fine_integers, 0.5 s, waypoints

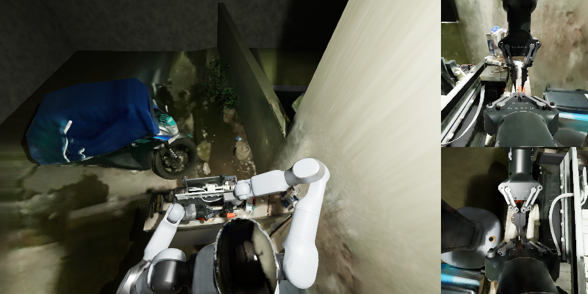R 325 7 87, -6 34 -94, 98 17 0, 13. L 325 23 84, 16 -88 -45, -98 -18 0, 2. Camera -46 65 1226, 62 -4 -79, -3 -100 3
32520,705,8686,-18343,-21897,-3293,1314,32459,2282,8439,17092,-14260,10483,205

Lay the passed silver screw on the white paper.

36501,-18547,10571,-23346,-18909,-1255,1210,30388,21394,7581,19556,-10973,13154,0
